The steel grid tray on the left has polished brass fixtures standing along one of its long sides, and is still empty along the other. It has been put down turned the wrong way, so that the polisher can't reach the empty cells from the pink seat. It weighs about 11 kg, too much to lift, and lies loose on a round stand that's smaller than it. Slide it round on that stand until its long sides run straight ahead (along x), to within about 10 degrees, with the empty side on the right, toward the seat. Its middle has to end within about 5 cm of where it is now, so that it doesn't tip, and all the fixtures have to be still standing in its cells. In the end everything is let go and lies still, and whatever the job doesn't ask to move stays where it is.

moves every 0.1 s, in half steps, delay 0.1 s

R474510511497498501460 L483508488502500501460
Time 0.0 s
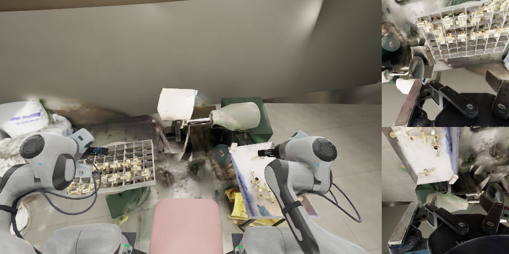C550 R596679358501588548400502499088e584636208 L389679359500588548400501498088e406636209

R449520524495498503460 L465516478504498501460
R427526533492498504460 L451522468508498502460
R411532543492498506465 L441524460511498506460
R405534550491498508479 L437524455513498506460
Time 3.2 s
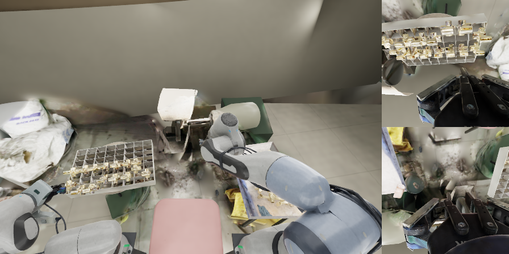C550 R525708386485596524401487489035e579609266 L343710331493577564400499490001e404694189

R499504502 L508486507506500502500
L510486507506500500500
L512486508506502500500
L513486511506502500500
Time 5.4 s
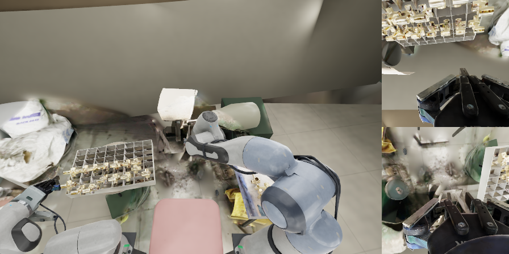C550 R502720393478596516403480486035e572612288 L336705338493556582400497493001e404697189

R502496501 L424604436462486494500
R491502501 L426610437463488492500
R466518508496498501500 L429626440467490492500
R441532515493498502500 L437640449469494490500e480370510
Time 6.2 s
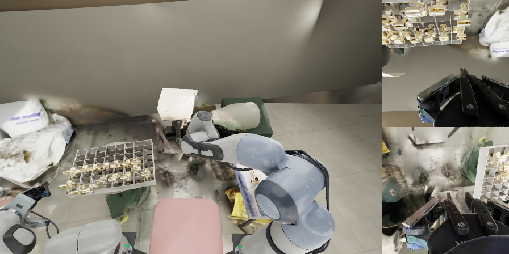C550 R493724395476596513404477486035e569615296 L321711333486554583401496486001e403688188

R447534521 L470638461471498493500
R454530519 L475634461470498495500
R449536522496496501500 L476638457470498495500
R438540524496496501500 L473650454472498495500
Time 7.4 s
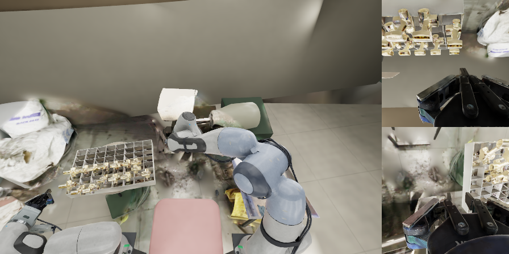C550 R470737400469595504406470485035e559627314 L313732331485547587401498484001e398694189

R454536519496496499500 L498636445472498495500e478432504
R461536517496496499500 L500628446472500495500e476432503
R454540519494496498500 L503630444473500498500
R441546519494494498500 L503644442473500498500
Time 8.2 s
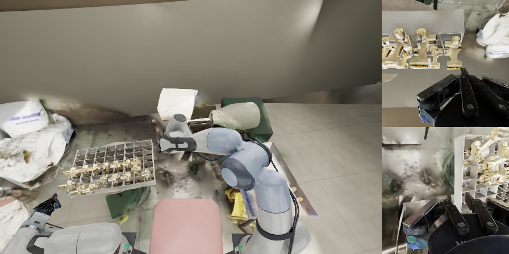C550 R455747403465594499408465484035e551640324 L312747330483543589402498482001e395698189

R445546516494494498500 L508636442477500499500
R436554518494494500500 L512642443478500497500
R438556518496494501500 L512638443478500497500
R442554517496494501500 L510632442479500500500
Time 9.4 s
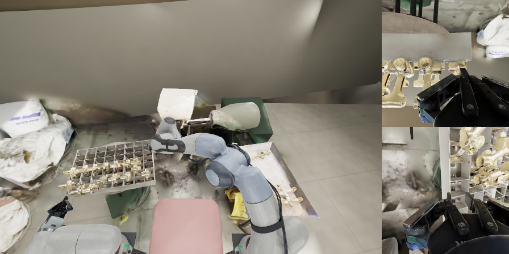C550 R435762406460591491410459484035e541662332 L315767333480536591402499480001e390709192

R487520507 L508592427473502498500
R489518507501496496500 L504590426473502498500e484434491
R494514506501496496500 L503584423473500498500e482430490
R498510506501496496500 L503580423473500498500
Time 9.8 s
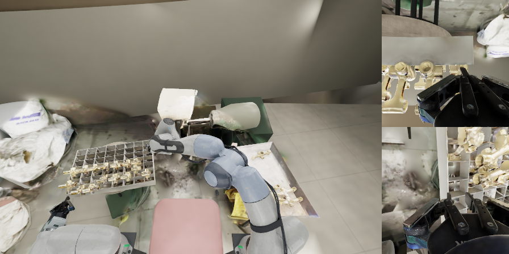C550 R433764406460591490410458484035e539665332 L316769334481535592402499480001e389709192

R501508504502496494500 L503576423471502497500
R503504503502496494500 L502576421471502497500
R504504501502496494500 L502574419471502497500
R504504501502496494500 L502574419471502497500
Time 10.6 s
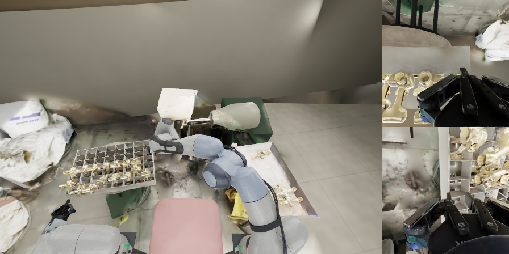C550 R433765407462592491410460482035e538667333 L315775331480538590402499479001e388708192

L507528452481502500500
L506520462485502500500e494450494
L505512470490500499500
L502504480494500500500
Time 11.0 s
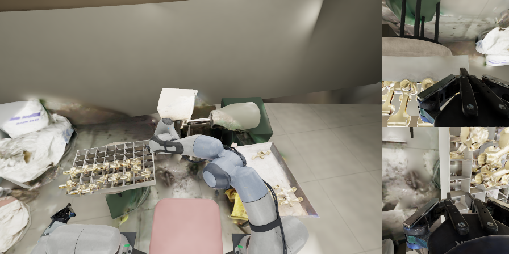C550 R433766407462592491410460482035e538668333 L316779326482545587402498481001e387703191

L499498489
L495494496
L493492502
L492494504
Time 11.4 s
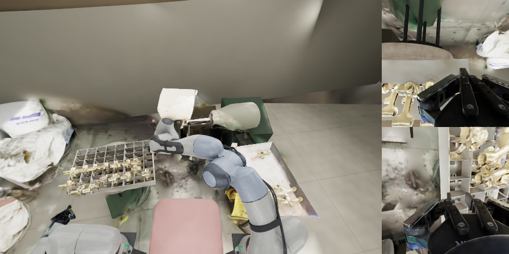C550 R433766407462592491410460482035e538668333 L317780324483547586402497482001e387699191

L493496502
L495498503
L495498503
L495498503
L497498503
L497498503
L497498503
L497500503
L497498503
L497500503
hold
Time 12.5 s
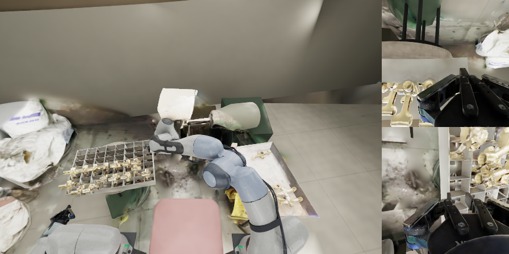C550 R433766407462592491410460482035e538668333 L317779324482546587402497481001e387699191

hold
hold
L499504497
L499504497
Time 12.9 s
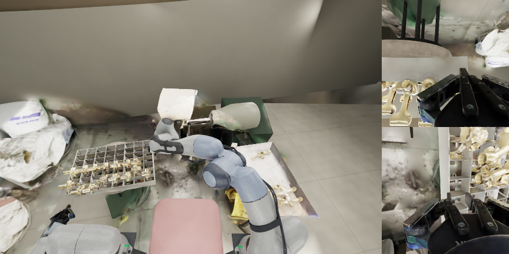C550 R433766407462592491410460482035e538668333 L316778325481546587402497480001e387700191

L499504497
L500504500
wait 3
R503530497 L501504509
R504560495498500499500 L502508520
R504566495 L502508521
R496572499 L502512528
R490570505 L501516532
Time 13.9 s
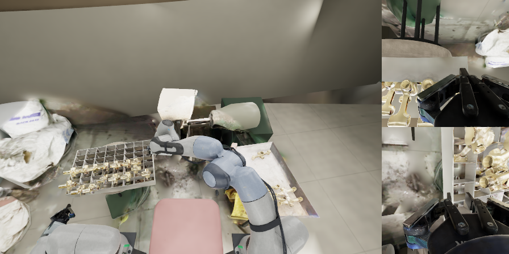C550 R434772405463592488409462483035e538670333 L316779327482545587402498480001e383701192

R482562511 L502518532e412480527
R477556514507498504500 L502518532e409476530
R474550517507498504500 L504518526
R472548516507498504500 L504518520
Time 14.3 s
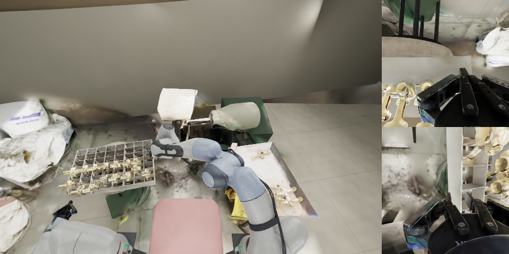C550 R435778404464592487409462484035e538674334 L316780332481544588402498480001e375701194

R474538517509498505500 L504514508
R476536517509498505500 L504512501494500500500
R478534518510498503500 L503512497494500500500
R480528517508498502500 L504510493494500500500
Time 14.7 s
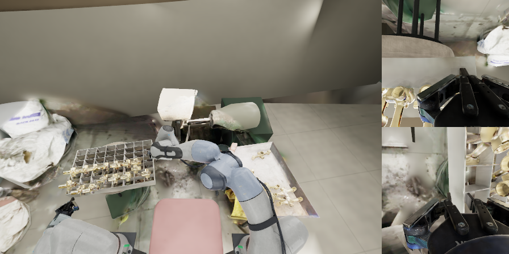C550 R434782403463592487409461485035e536677334 L316781336482543588402498481001e367701198

R480524510508498502488 L504510493492500500500
R484522505508498502488 L504510495492500500500
R484520505508498502489 L504510493492500500500
R487520502508498502500 L504508493492502500500
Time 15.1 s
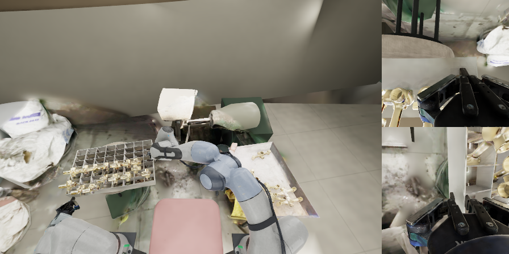C550 R433783403463592487409461484023e536679334 L316782338481543588402498480001e364701199

R489522501508498502500 L503508490492502500500
R490522499508498502500 L502506488492500500500
R490522497508498502500 L502506486494500500500
R492520498508498502500 L502504486493500502500
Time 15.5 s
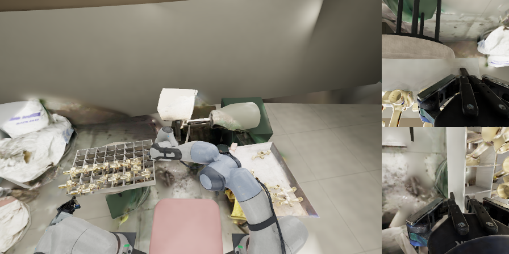C550 R432784403463592487409461484023e536679334 L316782339481543588402499480001e362701201

R492518498506498502500 L503504484493500502500e478464510
R494516498506496502500 L503504484493500502500
R494514498506496502500 L504504487491502501500
R494514498506496502500 L504504487491504501500
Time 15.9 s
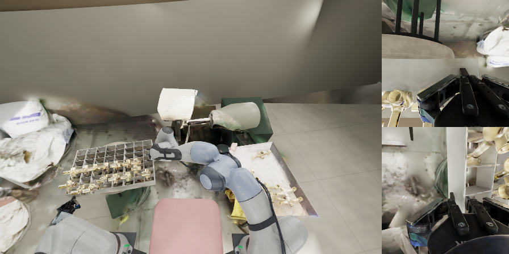C550 R432784403462592488409461484023e536679334 L316783339481543588402499479001e361700201

R494514498 L504500489493504502500e489470503
R496512499 L503498490
R496508499 L502494494
R499506497 L504492501
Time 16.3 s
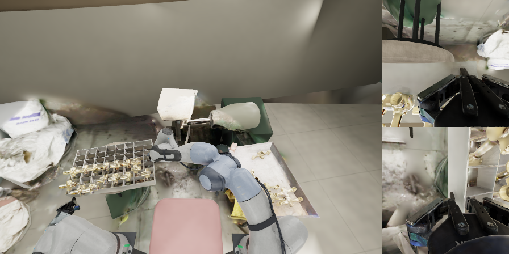C550 R431786403462592490410461482023e535679333 L316784336482547586402497481001e358695202

R499504497 L505492506
L505494506
L501496504
hold
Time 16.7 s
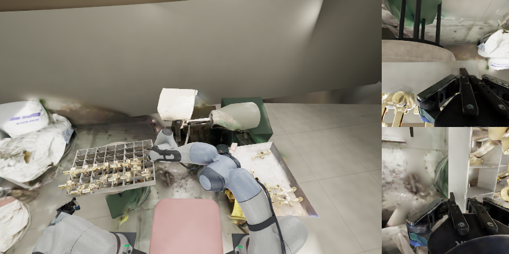C550 R431786403462592490410461481023e535679333 L317783337482547586402497481001e358695202

hold
hold
hold
L500500506
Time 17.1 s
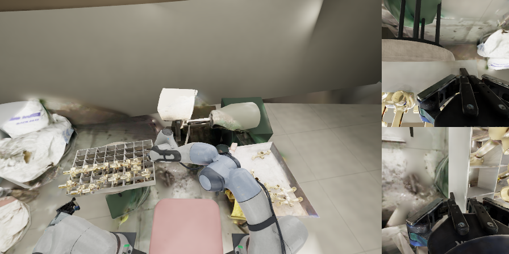C550 R431786403462592490410461481023e535679333 L316783336482547586402498481001e358695202

L500500506
L500500506
hold
hold
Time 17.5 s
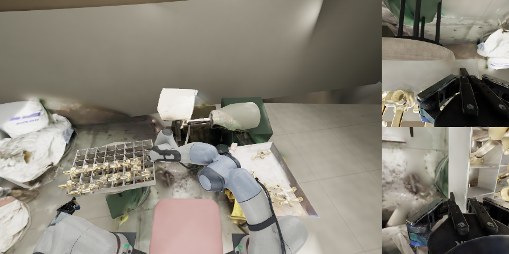C550 R431786403462592490410461481023e535679333 L317783337482546587402498480001e359696202

L498504499
L497504497
L497504497
R493500487 L491500510496500499500
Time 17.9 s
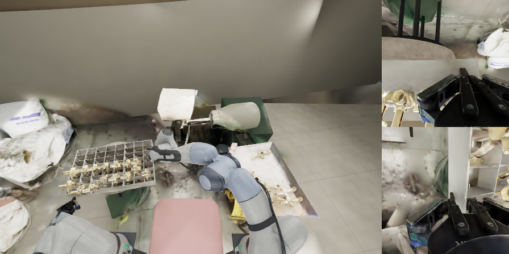C550 R431786403462592490410461482023e535679333 L317783337482546587402498480001e359696202

R487500475498502499500 L487496521494498498500
R480502464 L481492534
R475502452 L477492541494500498500
R471500445 L476494536492502498500e424450560
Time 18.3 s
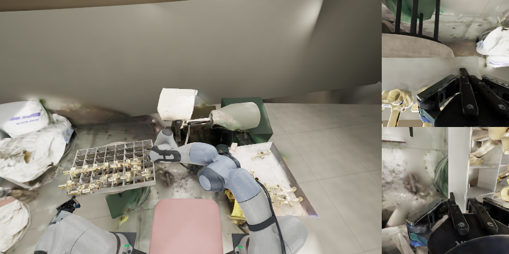C550 R431786402462592491410461481023e535679333 L316782340480544587402497479000e356696204

R500500500500500500500 L500500500500500500500
hold
hold
hold
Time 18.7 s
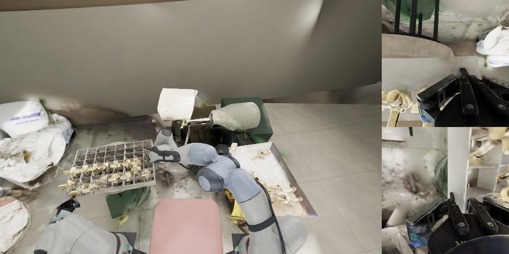C550 R431787402462592491410461481023e534679333 L315782340480545587402497479000e354695205

hold
hold
hold
hold
hold
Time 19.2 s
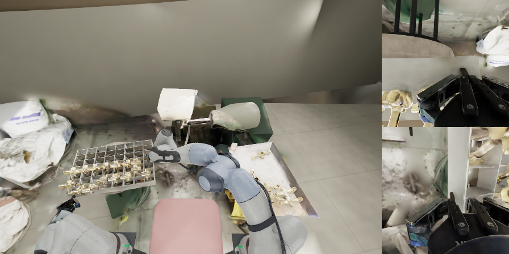C550 R431787402462592491410461481023e534679333 L316782340480544587402497479000e355695205

hold
hold
hold
R501500503 L494508498494500498500
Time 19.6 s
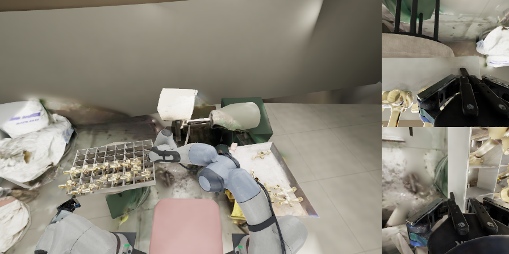C550 R431787402462592491410461481023e534679333 L316782340480544587402497479000e355695205

R505498506498502499500 L491514495489502494500
R505498506 L491520495491502495500e475474519
R503498505 L493524496490502497500
R497498495 L492516504490502497500
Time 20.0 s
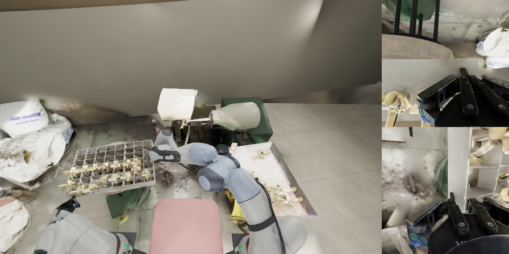C550 R431787402462592491410461482023e535680333 L315783340480545587402498479000e354695206

R492498487 L492508512492502500500e466476527
R488498477 L487498521494502500500e461472532
R483498467 L484492531496504501500
R500500500500500500500 L500500500500500500500
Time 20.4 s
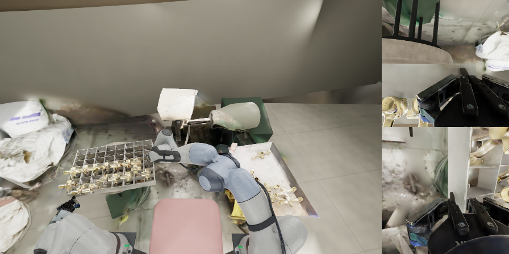C550 R431787402462592490410461482023e535680333 L314786340480547586402499478000e352695207

hold
L505502491
L505502491
L502502492e511504491
L501500496
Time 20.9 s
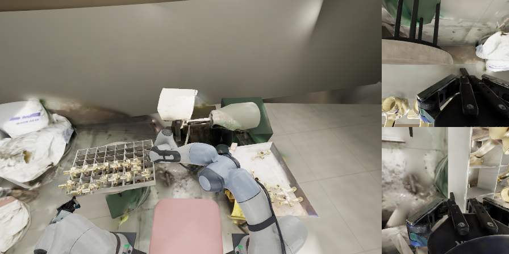C550 R431787402462592490410461482023e535680333 L314786339481547586402499478000e352695206

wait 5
R499500497 L499498502497502501500
R497500495498502499500 L498496506495504503500
R496500492 L498496508495504503500
R495500488 L494494511495504503500e481480515
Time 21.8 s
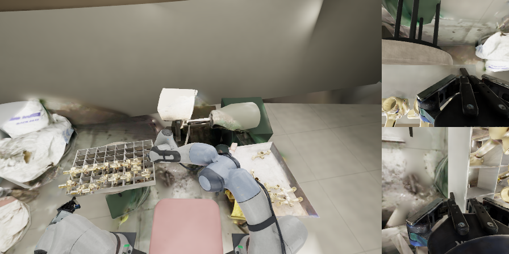C550 R431787402462592490410461482023e535680333 L315786339481547586402500478000e353696206

R492500485 L491494510495504503500e481480515
R491502482 L487494507
R490502480 L491494510
R488502477 L488492513
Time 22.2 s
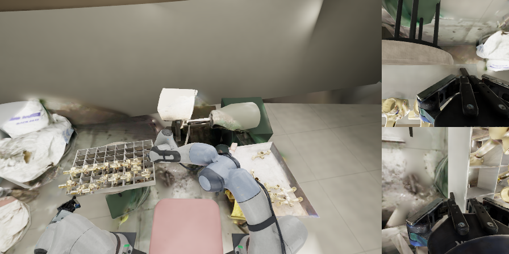C550 R431787402462592490410461482023e535680333 L314786340481547586402498479000e352696207

R487502475 L487492515
R486502472 L486490519
R484502470 L485490520
R483502467 L484488524
R482502465 L483488526
R481502460 L482486530
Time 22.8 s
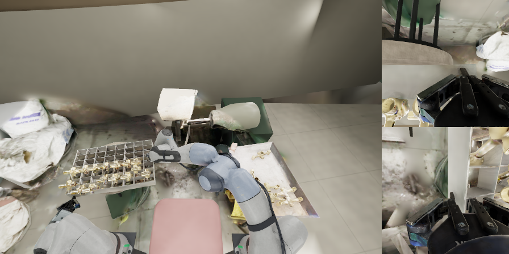C550 R431787402462592490410461482023e535680333 L314786340481548586402499479000e352695207

R480502458 L482486532
R478504455 L480484536
R477504453 L480482538
R476504450 L479482541e463488532
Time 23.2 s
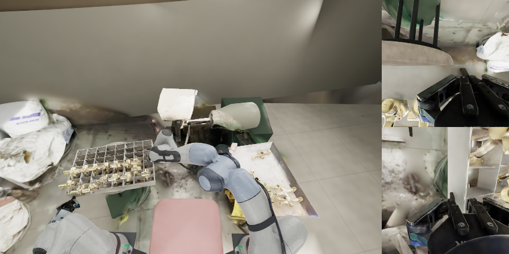C550 R431787402462592491410461482023e535680333 L314786340482549585402499480000e351694208

R474504448 L476480543e462490534
R473504445 L477478545
R500500500500500500500 L500500500500500500500
hold
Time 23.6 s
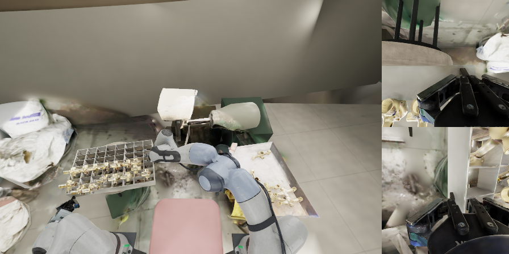C550 R431787402462592491410461482023e535680333 L313786340482550585402498480000e351693208

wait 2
R495500488
R489500476498502499500 L500500500501502503500
R484500464
R480502452
R476502444 L496498507
R472502435 L494496513
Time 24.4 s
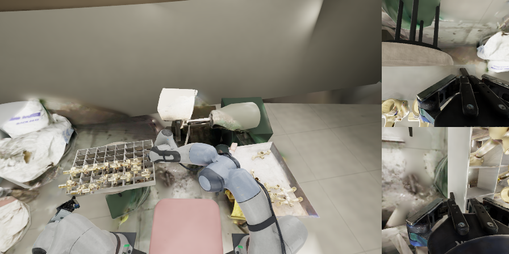C550 R431787402462592491410461482023e535680333 L314786340482549585402498481000e351693207

R471502432 L492494518
R470502430 L489492522
R468502427 L487490527
R468502423 L485488533
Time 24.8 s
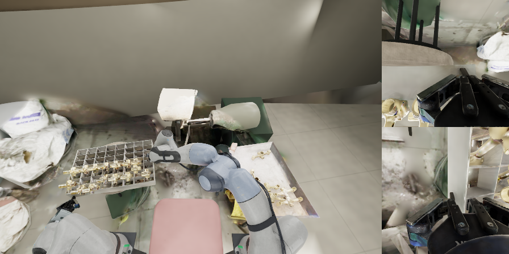C550 R431787402461592492410460482023e535679333 L314786340482549585402498481000e351694207

R466502420 L482486543
R465502418 L480482550
R464502415 L477480560e441484555
R463502413 L475476567e437484560
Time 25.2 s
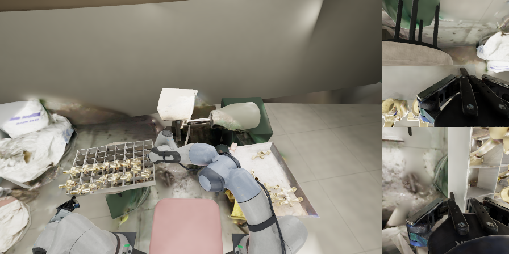C550 R431787402461592492410460482023e535679333 L313786340482549585402498480000e351693208

R500500500500500500500 L500500500500500500500
L500500500
L505502491
L503500490
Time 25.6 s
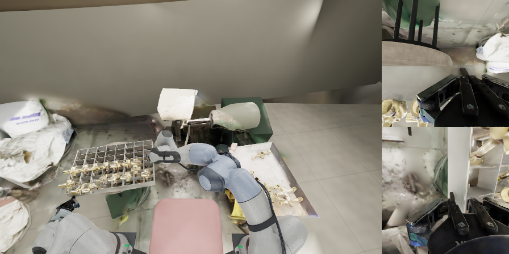C550 R431787402461592492410460482023e535678333 L313787340482550585402499480000e350693208

L502498492e508502494
L503496497e501498498
L504498501
hold
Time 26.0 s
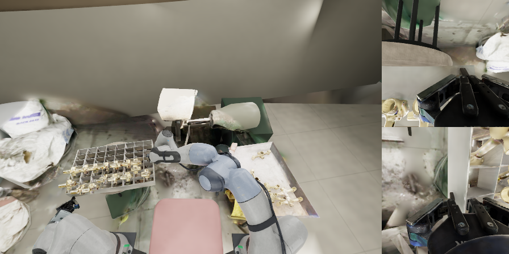C550 R431787402461592492410460482023e535678333 L313786339481549585402499480000e352694207

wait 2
R495500488499502497500
R493500475 L500502500501504503500
R489498463 Le514514490
R484498451
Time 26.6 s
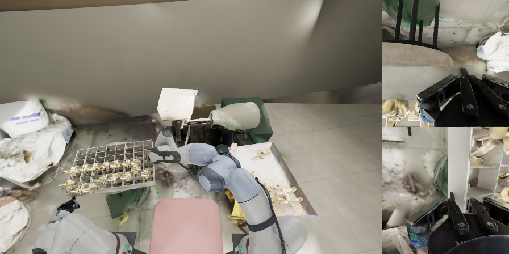C550 R431787402461592492410460482023e535678333 L313786339482549585402498481000e352694207

R483498442
R481498433
R480498431 L501496504
R479498426 L500492508
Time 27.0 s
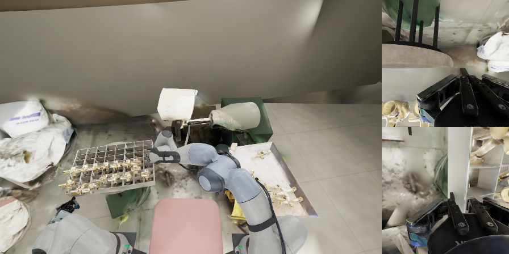C550 R431787402461592493410460482023e534678333 L313787339482549586402498481000e353695206

R478498424494500498500 L498490512
R477498419492500498500 L497488516
R476498417492500498500 L495486517
R476498415492500498500 L493484521
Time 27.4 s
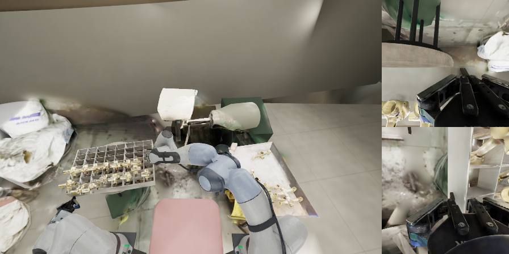C550 R431787402461592494410461482023e534677332 L314787340483548586402498481000e353696206

R476498411492500498500 L491484520
R474498408492500498500 L491484520
R473498406492498498500 L490482524
R472498401492498498500 L491480529
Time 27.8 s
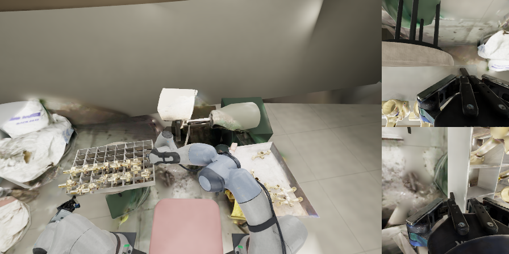C550 R431787402461592495410461483023e534677332 L314787340483548586402498481000e352696207

R471498399492498498500 L490478532
R472498397490498497500 L489476536e457468537
R470498394490498497500 L489474541e457470537
R469498394490498497500 L491472543
